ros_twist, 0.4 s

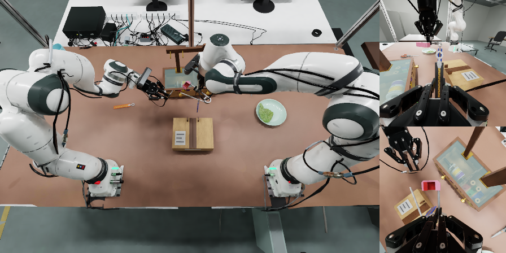R 415 -37 243, 6 17 -98, 81 -58 -5, 6. L 415 157 178, -31 -86 -40, -94 33 4, 23. Camera -110 8 1027, 37 1 -93, 0 -100 -1

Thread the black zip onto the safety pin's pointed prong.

right_twist: {linear: {x: 0.000, y: 0.000, z: 0.000}, angular: {x: 0.00, y: 0.00, z: 0.00}}
right_gripper: {position: 0.000}
left_twist: {linear: {x: -0.011, y: -0.032, z: -0.005}, angular: {x: 0.00, y: 0.00, z: 0.01}}
left_gripper: {position: 0.000}
